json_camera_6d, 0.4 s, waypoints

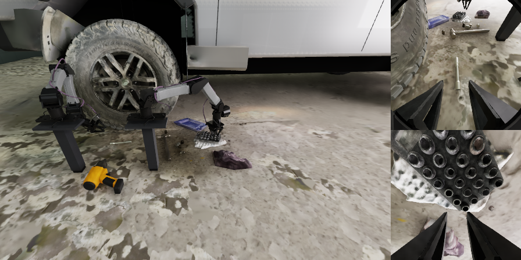R 149 36 1334, 0 85 53, 81 -31 49, 33. L -654 -8 1283, 85 38 38, 15 51 -85, 45. Camera 789, 0 -86 -51
{"right": {"position": [0.149, 0.036, 1.334], "rotation": [-0.583, -0.426, 0.692, 0.812, -0.310, 0.494], "gripper": 0.033}, "left": {"position": [-0.654, -0.008, 1.283], "rotation": [0.510, -0.775, -0.372, 0.154, 0.508, -0.847], "gripper": 0.045}}

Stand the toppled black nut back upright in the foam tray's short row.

{"right": {"position": [0.153, 0.030, 1.334], "rotation": [-0.584, -0.425, 0.692, 0.812, -0.319, 0.489], "gripper": 0.034}, "left": {"position": [-0.654, -0.009, 1.283], "rotation": [0.511, -0.775, -0.373, 0.154, 0.509, -0.847], "gripper": 0.045}}
